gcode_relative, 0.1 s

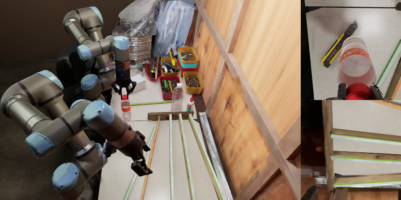R 371 -384 414, 47 0 -88, -2 100 -1, 88. L 254 68 309, 0 -26 -97, 100 -2 0, 29. Camera 354 -769 1115, 4 71 -71, 100 -4 1

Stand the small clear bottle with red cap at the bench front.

T2 G91 G1 X-9.4 Y-19.7 Z-0.5 A0.1 B-0.1 C-6.0 S0.0
